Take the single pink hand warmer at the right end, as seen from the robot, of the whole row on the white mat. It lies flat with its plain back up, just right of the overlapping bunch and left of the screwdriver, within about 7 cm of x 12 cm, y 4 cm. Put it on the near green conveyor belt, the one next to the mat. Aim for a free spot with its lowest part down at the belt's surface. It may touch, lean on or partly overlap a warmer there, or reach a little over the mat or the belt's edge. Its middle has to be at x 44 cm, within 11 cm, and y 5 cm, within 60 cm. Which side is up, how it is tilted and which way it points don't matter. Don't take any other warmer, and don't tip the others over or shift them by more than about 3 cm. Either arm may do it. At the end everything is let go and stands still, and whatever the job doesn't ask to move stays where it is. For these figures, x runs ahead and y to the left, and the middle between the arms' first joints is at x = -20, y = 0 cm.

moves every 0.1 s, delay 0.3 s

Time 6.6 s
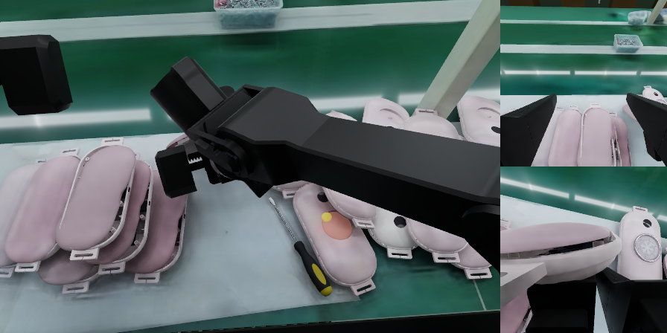C558 R489616327485584551595499530000 L437567316496563577600498507086

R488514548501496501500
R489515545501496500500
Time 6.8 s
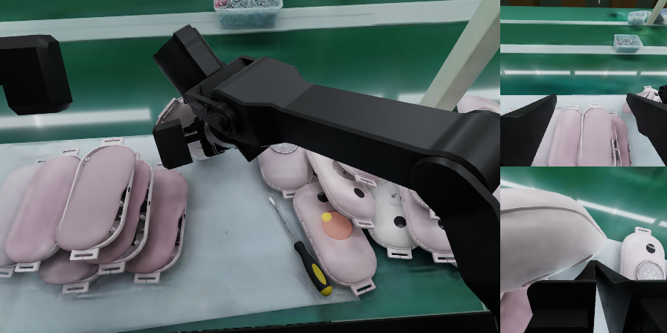C558 R487618338484584552594498533000 L437567316496563577600498507086

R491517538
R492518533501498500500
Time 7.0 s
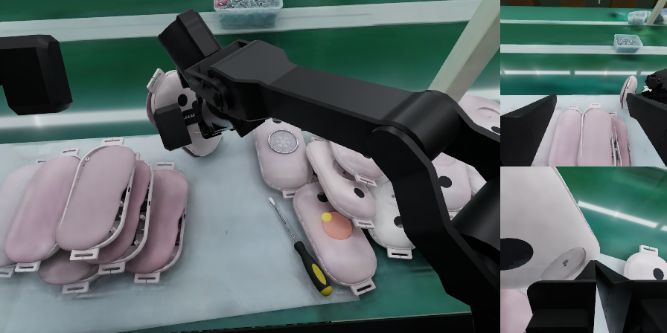C558 R484621348481584552593499536000 L437567316496563577600498507086

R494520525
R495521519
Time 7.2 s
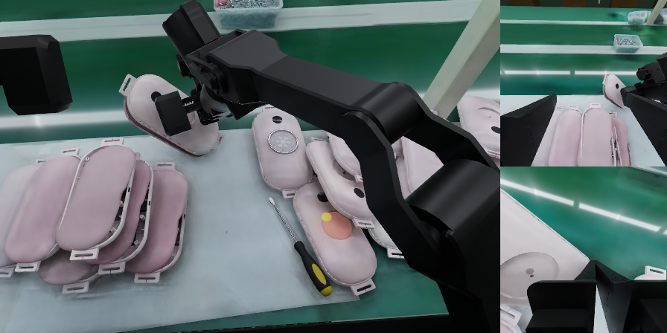C558 R482625356480584551593498538000 L437567316496563577600498507086

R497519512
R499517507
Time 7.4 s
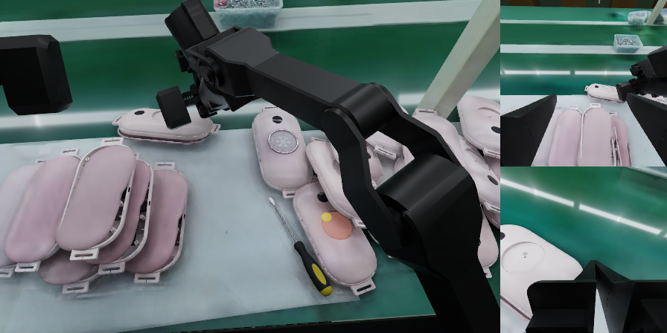C558 R481629361480583552592498538000 L437567316496563577600498507086

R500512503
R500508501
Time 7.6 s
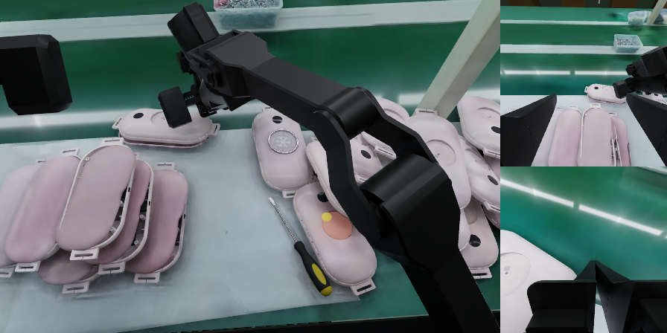C558 R481633364480583552592498538000 L437567316496563577600498507086

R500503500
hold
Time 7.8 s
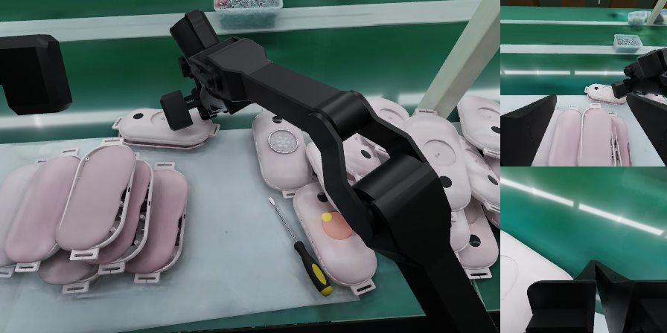C558 R481636364480583552592498538000 L437567316496563577600498507086

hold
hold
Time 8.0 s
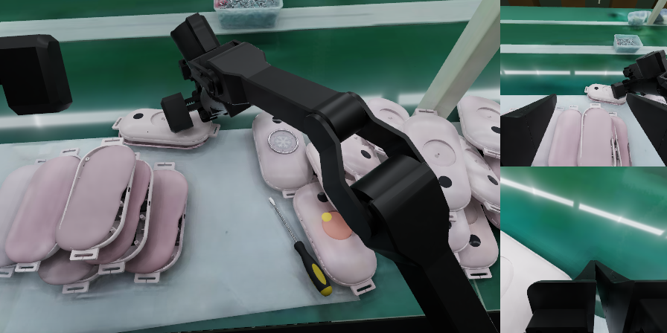C558 R481637364480583552592498538000 L437567316496563577600498507086

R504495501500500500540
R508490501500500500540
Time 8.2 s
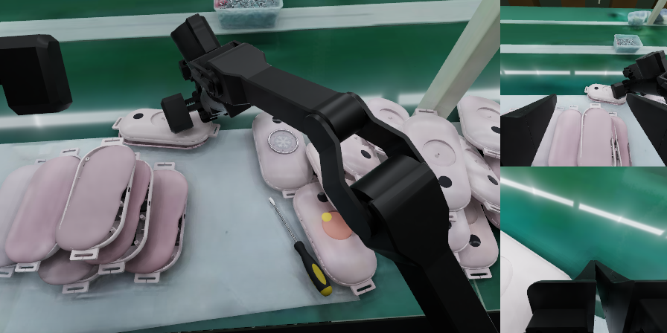C558 R481637364480583552592498538000 L437567316496563577600498507086

R510484499500493500540
R509481497499487500540
R508481494499481500538
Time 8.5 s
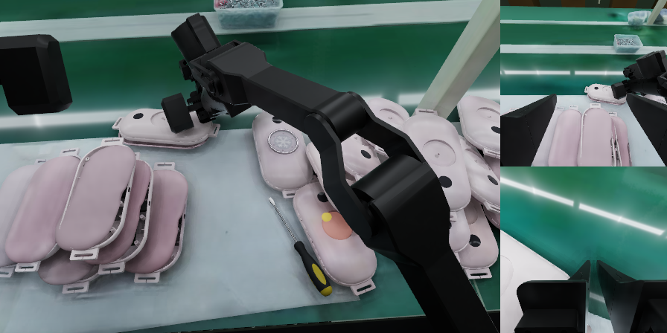C558 R482635364480583551592498538030 L437567316496563577600498507086

R507481492499478500526
R508482490500477499505
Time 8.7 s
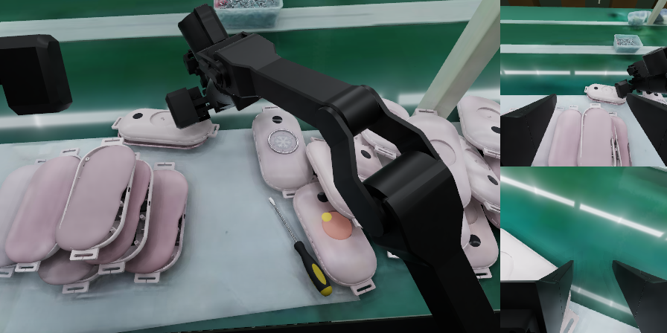C558 R484631364476584549589499546059 L437567316496563577600498507086

R506483488499476499500
R505484486499477500500
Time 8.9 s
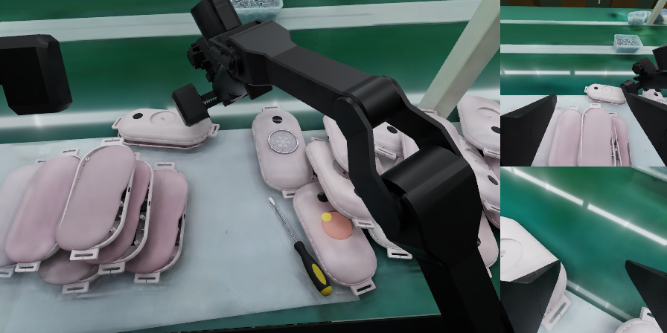C558 R485627363469584544581499559088 L437567316496563577600498507086

R504483485499477500500
R503486483500477499500
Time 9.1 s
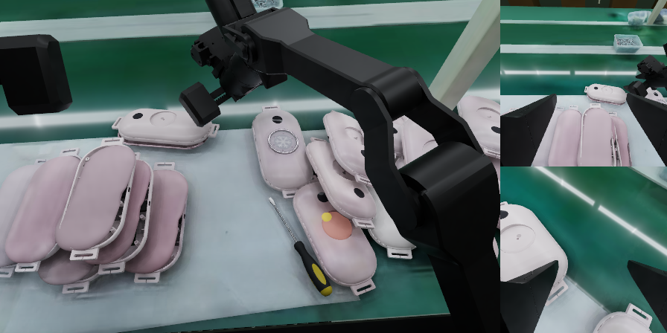C558 R487624361462584538571499571086 L437567316496563577600498507086

R501488481500476499500
R500492479499477500500
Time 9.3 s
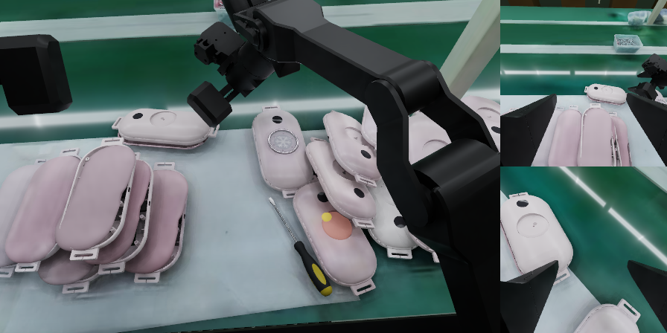C558 R488621358456584531558501581086 L437567316496563577600498507086

R499493479499477500500
R499497483500484500500
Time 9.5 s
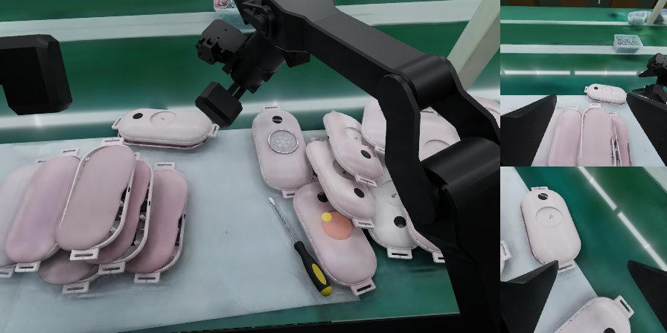C558 R488618354452585523544501590086 L437567316496563577600498507086

R499498489500492500500
R499501494
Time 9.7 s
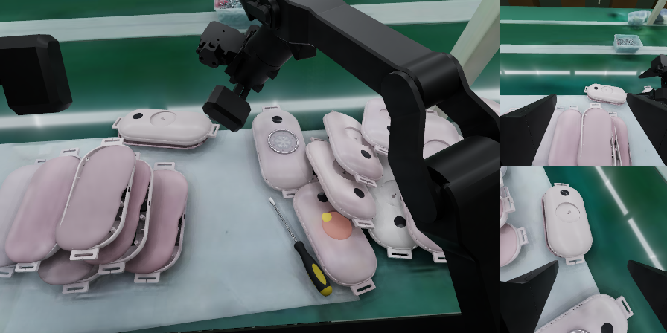C558 R488617350449585514529502596086 L437567316496563577600498507086

R499500498
hold
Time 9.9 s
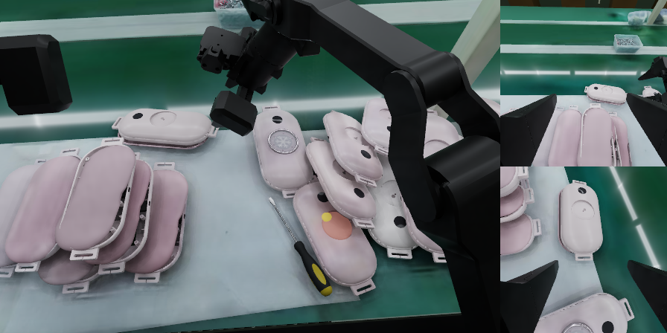C558 R488616348448585510522502597086 L437567316496563577600498507086

hold
hold
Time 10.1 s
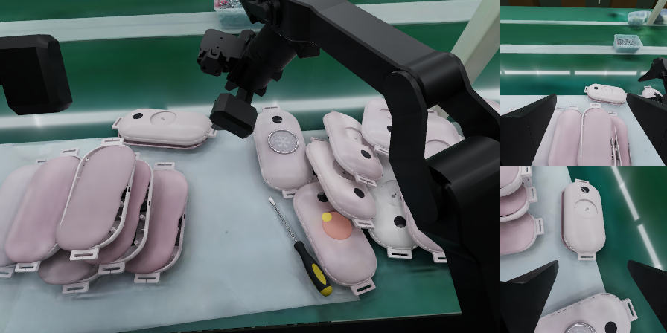C558 R487617347448585509522502598086 L437567316496563577600498507086

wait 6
R498504500
R497508499
R493519496498500500500
R490525496497501500500
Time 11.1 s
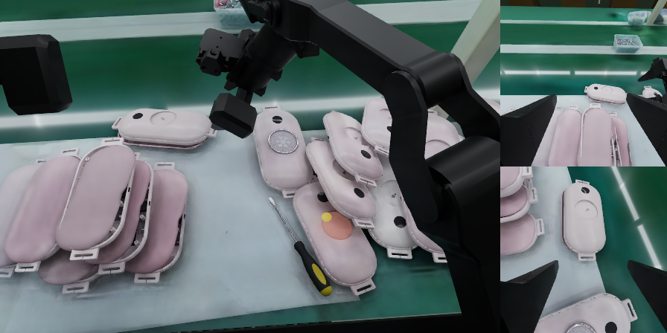C558 R487617347448585510522502598086 L437567316496563577600498507086

R488528496497501500500
R489528496496501500500
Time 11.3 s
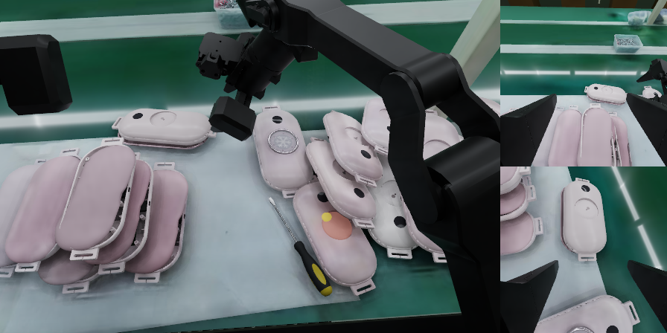C558 R486620347448585509522503598086 L437567316496563577600498507086

R491525498496501500500
R491522498497501500500
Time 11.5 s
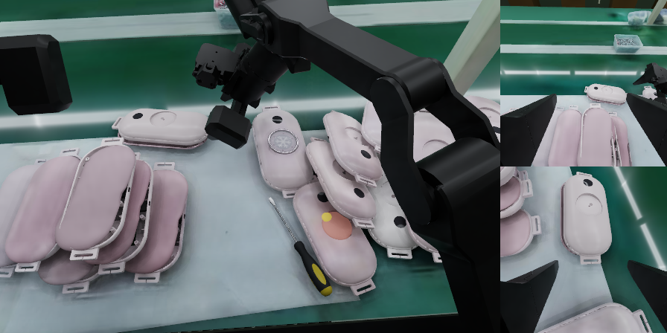C558 R484625346448585508523505597086 L437567316496563577600498507086

R490518501
R488515502
